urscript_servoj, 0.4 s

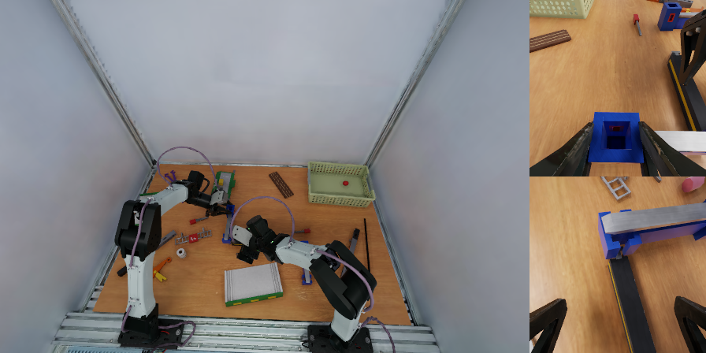R joints 45 104 55 -1 -11 -29, 295 33 51, 31 59 -75, 95 -27 18, 92. L joints -8 128 93 -42 58 76, 430 101 82, -1 -86 -51, -100 1 -1, 36. Camera -51 -64 895, 63 2 -77, 3 -100 0
servoj([0.7813, 1.8230, 0.9643, -0.0112, -0.1978, -0.5110]) # right
rq_move(2) # right
servoj([-0.1335, 2.2332, 1.6184, -0.7386, 1.0192, 1.3333]) # left
rq_move(156) # left

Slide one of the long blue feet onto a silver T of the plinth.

rq_move(0) # right
servoj([-0.1302, 2.2405, 1.5913, -0.7000, 1.0184, 1.3236]) # left
rq_move(255) # left
